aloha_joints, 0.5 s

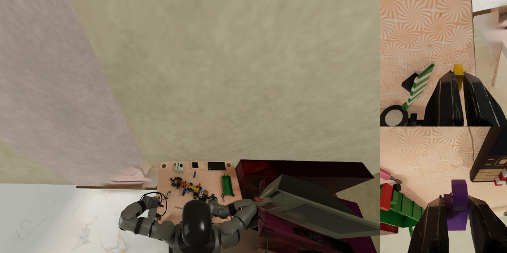R joints -63 -56 102 -42 -74 36 79, 226 -119 63, 53 -9 -84, 26 96 6, 18. L joints -99 99 -128 -28 70 -28 -24, 195 249 48, 26 3 -97, 17 98 8, 6. Camera -55 50 1145, 64 0 -77, 2 -100 2
[-1.735, 1.730, -2.239, -0.484, 1.226, -0.480, -0.420, 0.08, -1.101, -0.972, 1.784, -0.735, -1.292, 0.629, 1.373, 0.23]

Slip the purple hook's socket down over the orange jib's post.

[-1.884, 1.498, -2.120, -0.254, 0.735, -0.577, -0.618, 0.00, -1.200, -0.980, 1.554, -0.816, -0.826, 0.617, 1.339, 0.00]
